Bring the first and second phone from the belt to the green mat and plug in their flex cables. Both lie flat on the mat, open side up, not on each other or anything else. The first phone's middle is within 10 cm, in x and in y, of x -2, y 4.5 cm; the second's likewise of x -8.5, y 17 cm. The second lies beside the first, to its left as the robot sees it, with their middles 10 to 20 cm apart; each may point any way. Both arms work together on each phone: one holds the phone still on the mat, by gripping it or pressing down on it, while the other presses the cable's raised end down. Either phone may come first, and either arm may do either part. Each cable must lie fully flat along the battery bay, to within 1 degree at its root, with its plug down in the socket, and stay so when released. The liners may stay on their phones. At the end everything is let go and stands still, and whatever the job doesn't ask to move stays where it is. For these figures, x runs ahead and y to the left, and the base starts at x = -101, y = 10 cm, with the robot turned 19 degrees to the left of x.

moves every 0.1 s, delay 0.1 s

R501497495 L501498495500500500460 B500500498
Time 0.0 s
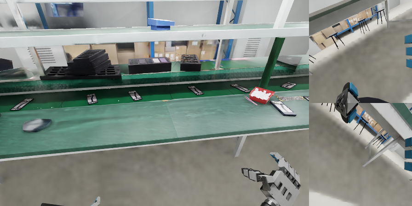C532 R622668359482570569402491484141e621639255 L393695333473538589596508525144e377644245 E500532

R501494490 L501495489500500500460
R502494489 L501495486500500500496
R502494489 L501496487500500500491
R502494489 L501495487
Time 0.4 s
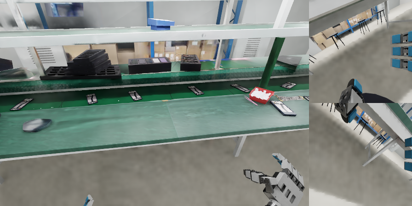C532 R622665355482570569402491484141e624639252 L393692328473538589596508525088e378645241 E500532

R502494489 L501495487
R503483485 L502486480
R503472481 L503476473
R503467484 L502469479
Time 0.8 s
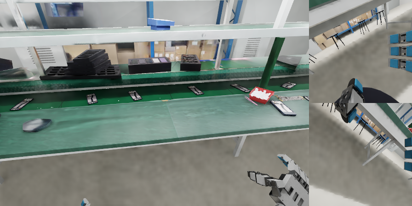C532 R622657348482570569402491484141e629638248 L394686320473538589596508525089e378645236 E500532

R502464489 L501464486
R501462495 L500461493
R501461499 L499461498500501499500
R501476500 L500475499500500501500e493474495
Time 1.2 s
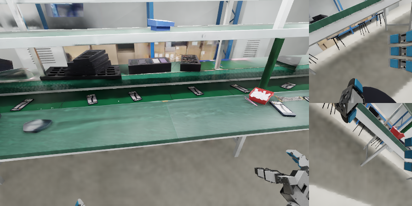C532 R623643345482570569402491484141e635635246 L394671316474539589597507525089e377643235 E500532

R501476500 L501474500e491473496
R500464500 L500464499499502498500
R500476501 L500474500501499501500
R500476500 L499474501500500500500
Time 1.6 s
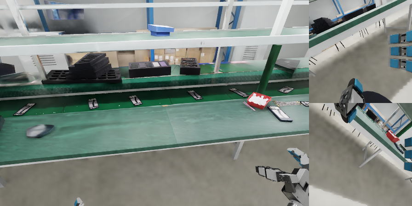C531 R624641347483569570402491485141e635634248 L395669319475538589597507524090e375641239 E500532

R500481499 L501480498500499501500
R501475500 L500475501501500500500
R500481500 L501480497499500501500
R500493500 L500492500
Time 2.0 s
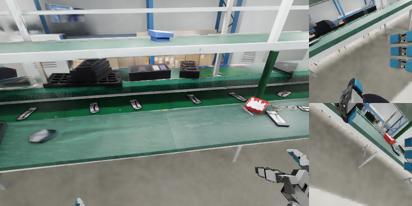C531 R622641348481569569402491483141e635633249 L394668316473538589596508526090e376640235 E500532

R500498500 L501498498
R501500500
hold
L500500500e500500500
L502501502501502501500e501500501
L505502504502504502500e503500503
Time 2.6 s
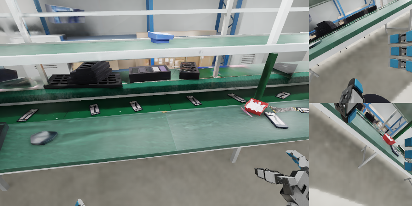C531 R621645347482570569402491484141e632635248 L393672318475537589597509524090e375642236 E500532

L507503506502504503500e505500505
L509504508503506504500e506500507
L511504510505508505500e507500508
L513504511505510506500e508500510
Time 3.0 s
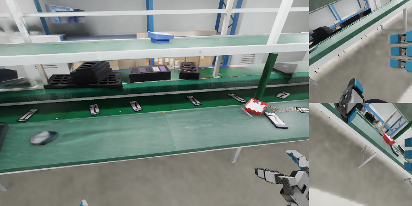C531 R621645347482570569402491484141e632635248 L396674321481531593598514515090e377643239 E500532

L516504511505511507500e508500512
L519504513506512508500e510500512
L521504514507515508500e511499514
L523503513508517508500e511499515
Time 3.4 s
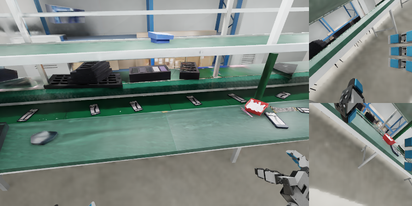C531 R621645347482570569402491484141e633635248 L404676327498520598597525497090e381642244 E500532

L525502513508518509500e512498515
L527501512508519510500e513497517
L528500511508520510500e513496517
L529499510508523510500e513495519
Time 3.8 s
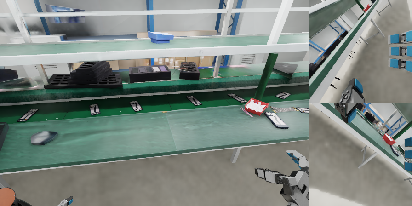C531 R621645347482570569402491484141e633635248 L416677332526509596587542473091e387641251 E500532

L529498509508524511500e514495519
L528497508508524512500e514494519
L528496507509526512500e514493519
L526495505508526512500e514492518
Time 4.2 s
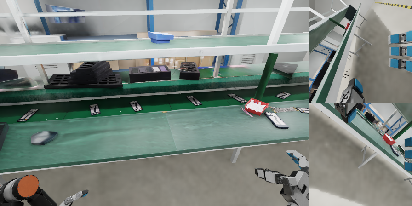C531 R621645347482570569402491484141e633635248 L428677335561505579561561449091e393639260 E500532

L523494503507527513500e514491519
L520492503507527514500e514490519
L516491502507526515500e514490517
L513490501506526515500e514489517
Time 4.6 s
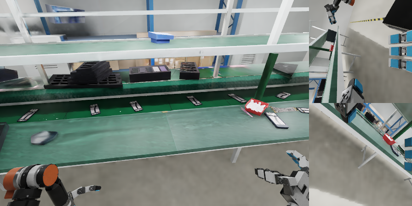C531 R621645347482570569402491484141e633635248 L437674335586514548521576439091e399635267 E500532

L509489502505525515500e513488517
L505487503505524516500e512488516
L501485503505523517500e512487515
L497483503504521517500e511487514
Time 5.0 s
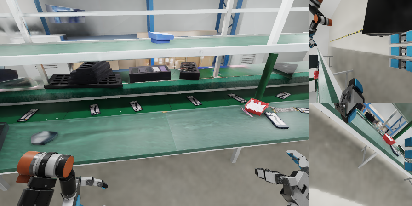C531 R621645347482570569402491484141e633635248 L439669335592535514478580445091e404630274 E500532

L494481504504519517500e511487514
L492479505503518518500e511487513
L490476505503516518500e511486513
L490474506503514516500e509487512
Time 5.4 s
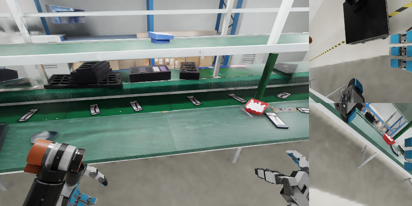C531 R621645347482570569402491484141e633635248 L435661337580559491443571460091e409624280 E500532

L489474505502512516500e508487511
L488474504502510516500e508488510
L489473504502509514500e507489508
L489473504502507513500e507489507
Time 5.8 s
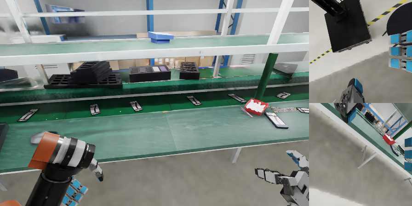C531 R621645347482570569402491484141e633635248 L430649338561577481421555473091e413619284 E500532

L490475503502505512500e506490506
L491477501502504511500e505492506
L492479501502504509500e504493505
L494482501501503507500e503494504
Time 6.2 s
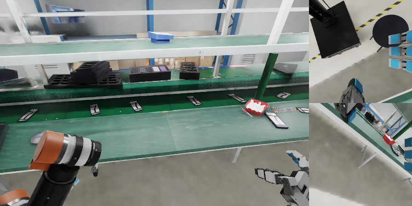C531 R621645347482570569402491484141e633635248 L425640339546586479411542480092e415616287 E500532

L496486500501502506500e503494503
L497490500501501504500e502496502
L498494500e501498501
L500497500e501499501
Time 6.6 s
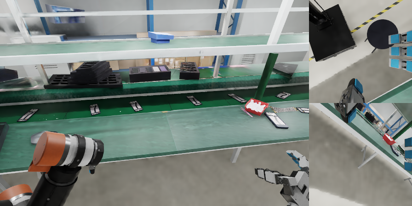C531 R621645347482570569402491484141e633635248 L424635339540589479409536482092e416614288 E500532

L500499501
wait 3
R498499504499499500500e501499503
R495496516496497501500e504496511
R489492530493493501500e507493521
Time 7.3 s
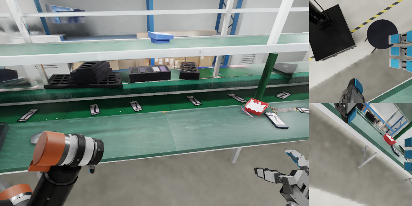C531 R620645350481572567402490482141e634634251 L424635339540589479409536482092e416614288 E500532

R481486541491488501500e511488529
R473478546489484500500e514483536
R464468546489480498500e515477541
R455459542490476495500e516472542
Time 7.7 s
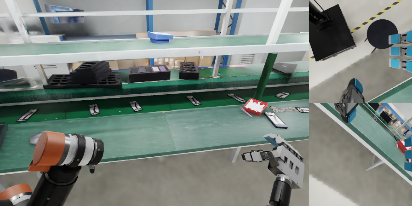C531 R608637369467583546409485461141e639627265 L424635339540589479409536482092e416614288 E500532

R449451534492472492500e517467541
R446445522495470489500e518463538
R447443508498470486500e517461534
R450444496500470485500e516460528
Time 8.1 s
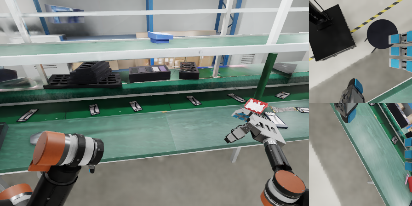C531 R584616379468593520434493425141e646612281 L424635339540589479409536482092e416614288 E500532

R456447488502472485500e515461523
R463454483504475486500e513465517
R471463481505480488500e510471512
R480473483505486491500e508478508
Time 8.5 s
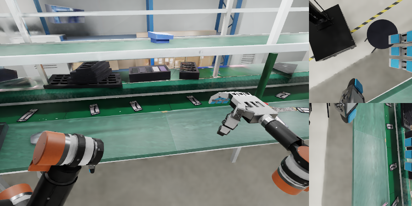C531 R567597372483598514467508406141e652598289 L424635339540589479409536482092e416614288 E500532

R489485490503491495500e505487504
R497494497501497499500e502496501
hold
hold
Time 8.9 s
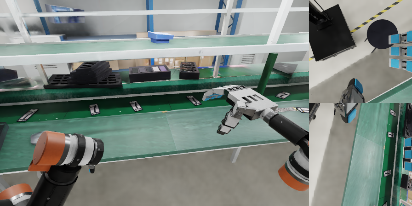C531 R565593369486598516475512404141e654594290 L424635339540589479409536482092e416614288 E500532

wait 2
B505500496
B510500493
B515499490
B519499488
B520499486
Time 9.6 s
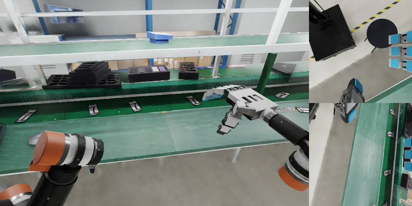C532 R568591368486598516475512404141e658592288 L428633337540589479409536482092e420612286 E500532

B521499485
B521498485
B521498485
B520498485
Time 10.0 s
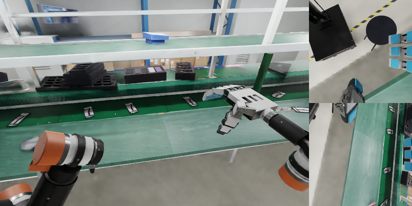C532 R565594371486598516474512404141e653596291 L424637342540589479408536483092e416616291 E500532

B520498485
B520498485
B520498485
B521498485
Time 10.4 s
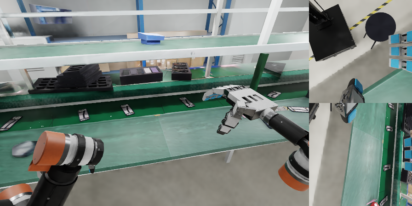C532 R565594375486598516474512404141e653595295 L423636346539589479408536483092e415615295 E500532

B521498485
B521498485
B521498485
B521498486
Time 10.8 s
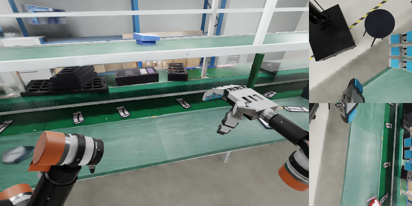C532 R565594370486598516474512404141e654595290 L424636340540589479409536483092e417615289 E500532

B521498486
B521498485
B520498485
B520498485
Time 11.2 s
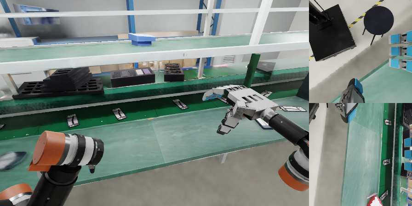C532 R570595365486598516474512404141e658596285 L429637335540589479409536483092e421616284 E500532

B520498485
B521498485
B521498485
B521498485
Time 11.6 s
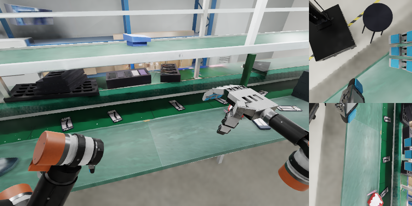C531 R566592369486598516474512404141e655594289 L425635340539589479408536483092e417614289 E500532

B521498485
B521498485
B521498485
B521498485
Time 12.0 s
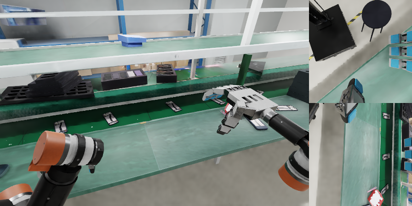C532 R566594371486598516475512404141e655595291 L425636340540589479409536482092e418615288 E500532

B520498485
B520498485
B520499485
B521499485
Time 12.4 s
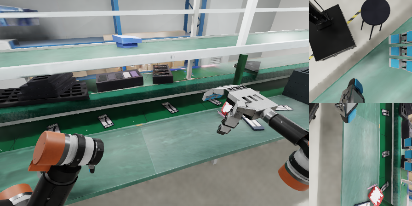C532 R565592366486598516474512404141e653593286 L424634337539589479408536483092e416613286 E500532

B521499485
B521498485
B521498485
B521498485
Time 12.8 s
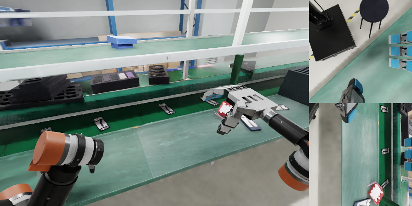C532 R566593371486598515475512404141e655595292 L425636340540589479409536482092e418615289 E500532

B521498485
B521498485
B521498486
B521498485
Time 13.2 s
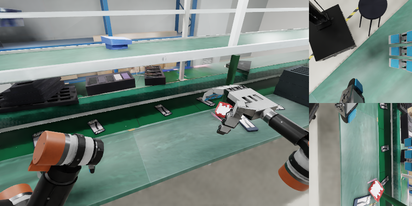C532 R564595369486598516474512404141e653597289 L423638339540589479409536482092e415617288 E500532

B520498485
B520498485
B520498485
B521499485
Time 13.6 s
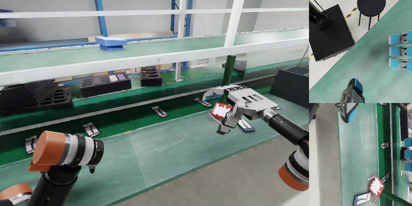C532 R566592367486598516474512404141e654593287 L425634338540589479408536483092e417613287 E500532

B521499485
B521499485
B521498485
B521498485
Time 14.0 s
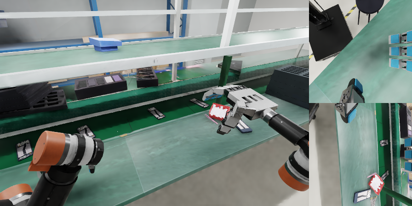C532 R566594369486598516474512404141e655595289 L425636340540589479408536483092e417615289 E500532

B521498485
B521498485
B521499485
B521499485
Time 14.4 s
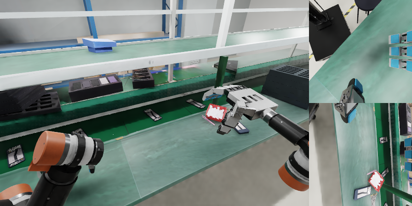C531 R568595370486598516475512404141e657596290 L427637339540589479409536482092e419616288 E500532

B521499485
B521498485
B521498485
B521498485
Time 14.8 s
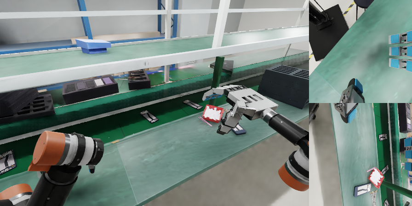C532 R569593370486598516475512404141e658594291 L428635339540589479409536482092e421614288 E500532

B521498485
B520498485
B520499486
B520499485
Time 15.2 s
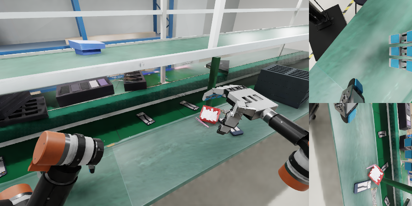C531 R567596370486598516475512404141e656597291 L426638339540589479409536482092e418617288 E500532

B521499486
B521499485
B521498485
B521498485
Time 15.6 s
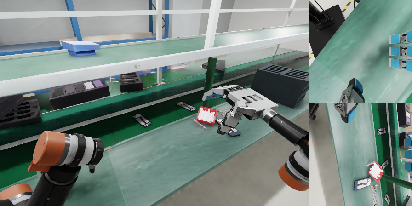C531 R566594368486598516475512404141e655595289 L425636338540589479409536482092e418615287 E500532

B521498485
B521498485
B521499485
B521499485
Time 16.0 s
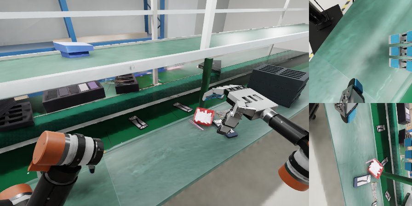C533 R564598372486598516475512404141e654599293 L424641342540589479409536482092e416619290 E500532

B521499485
B521499485
B521498485
B521498485
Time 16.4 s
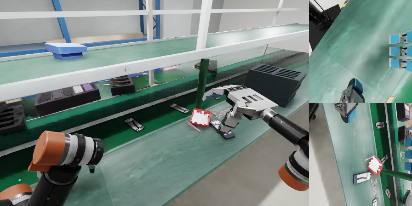C532 R566596368486598516475512404141e655597289 L425638339540589479409536482092e417617287 E500532

B521498485
B521498485
B521499485
B521499485
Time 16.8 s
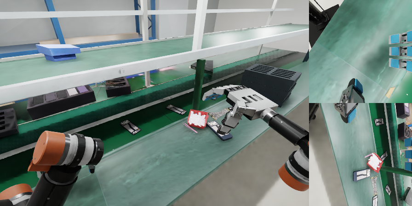C532 R566595370486598516475512404141e655596291 L425637339540589479409536482092e417616288 E500532

B521499485
B521499485
B521499485
B521499485
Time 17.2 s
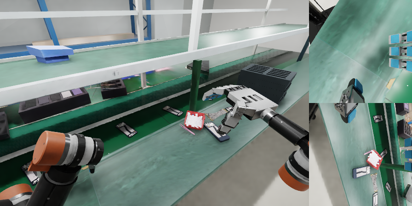C531 R567592371486598516474512404141e655593290 L426634342539589479408536483092e417613291 E500532

B521498485
B520498485
B520498485
B521499485
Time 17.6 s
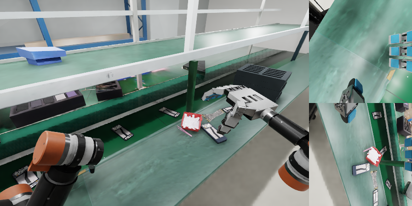C531 R567593369486598516474512404141e656594289 L426635339540589479408536483092e418614288 E500532

B521499485
B521499485
B521499485
B521499485
